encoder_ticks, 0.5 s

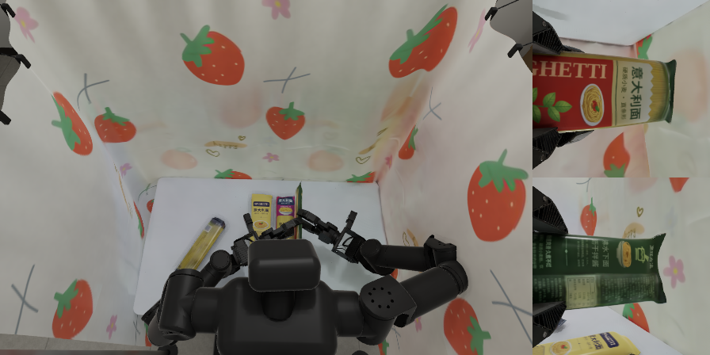R joints -71 -65 126 -112 -146 -7 47, 385 -82 180, 51 86 0, 0 0 -100, 74. L joints 6 25 -32 -109 102 26 -5, 353 -94 180, 50 -87 0, 0 0 100, 74. Camera -83 27 1333, 48 1 -88, 4 -100 1
1240,1306,3483,772,391,1965,2582,74,2120,2332,1683,810,3206,2343,1996,74

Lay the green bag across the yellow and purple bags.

1236,1296,3485,777,395,1981,2587,108,2120,2331,1683,812,3205,2343,1994,57
